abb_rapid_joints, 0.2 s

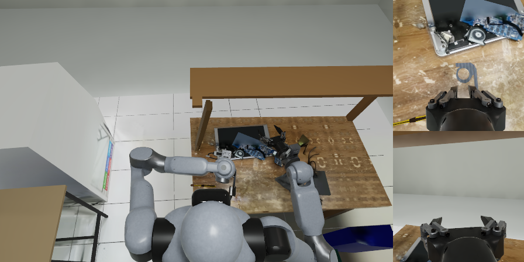R joints -75 47 50 120 48 -35 -12, 539 -329 235, 93 25 -25, 26 -97 -1, 90. L joints -8 -78 58 -109 -143 6 -87, 359 -133 61, 27 -18 -94, -23 -97 12, 24. Camera -80 31 1254, 51 0 -86, -1 -100 -1
T_ROB_R: MoveAbsJ [-75.2,46.6,50.1,119.8,48.5,-35.2,-11.8], vmax, fine, tool0;
T_ROB_R: g_MoveTo 89.8;
T_ROB_L: MoveAbsJ [-8.4,-78.0,58.1,-108.7,-142.5,5.9,-86.8], vmax, fine, tool0;
T_ROB_L: g_MoveTo 24.5;

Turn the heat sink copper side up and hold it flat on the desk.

T_ROB_L: MoveAbsJ [-10.4,-81.8,59.8,-104.7,-147.3,5.1,-86.7], vmax, fine, tool0;
